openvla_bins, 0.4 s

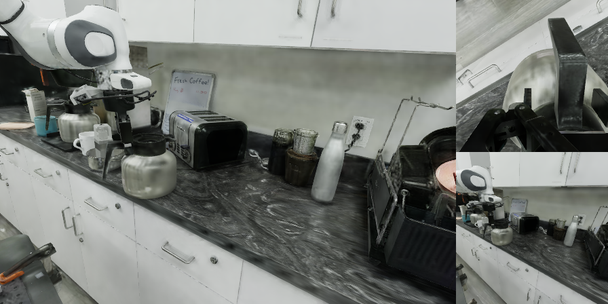R -291 -10 648, -1 92 38, -47 -34 81, 67. Camera 379, 9 -93 -35

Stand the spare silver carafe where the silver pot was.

128 125 127 128 128 128 191
